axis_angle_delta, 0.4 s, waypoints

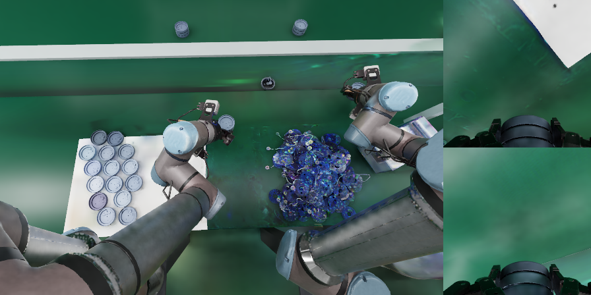R 640 -534 63, 52 -31 -80, 51 86 0, 63. L 509 11 62, 42 -39 -82, 68 73 0, 62. Camera 233 38 723, 28 -2 -96, -3 -100 1

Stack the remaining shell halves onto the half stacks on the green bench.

right position: 0.0 0.0 0.0; gripper: 6.0
left position: 14.7 -2.8 0.6; rotation: -0.01 0.02 1.00 6.6; gripper: 6.0
